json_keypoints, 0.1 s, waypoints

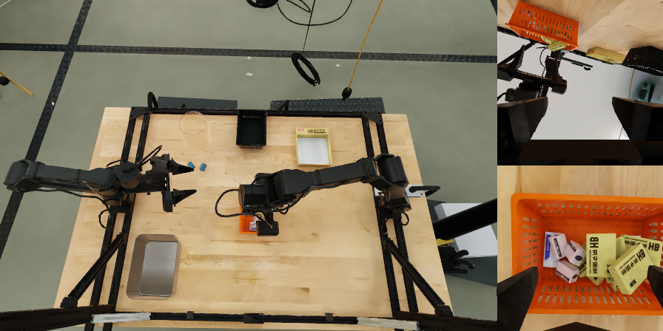R -48 -11 95, 2 25 -97, 100 5 4, 80. L 28 206 144, 17 -96 -21, 94 22 -26, 80. Camera -295 25 1009, 40 0 -92, 2 -100 0
{"right": {"points": [-50.2, -40.4, 211.6, -97.4, -13.4, 93.5, 2.2, -8.2, 97.1]}, "left": {"points": [7.2, 321.3, 169.1, 74.8, 217.0, 131.0, -19.1, 194.6, 156.5]}}

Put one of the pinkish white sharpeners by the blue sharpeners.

{"right": {"points": [-71.7, -25.3, 211.6, -103.8, -20.8, 85.7, -11.8, 13.9, 103.1]}}
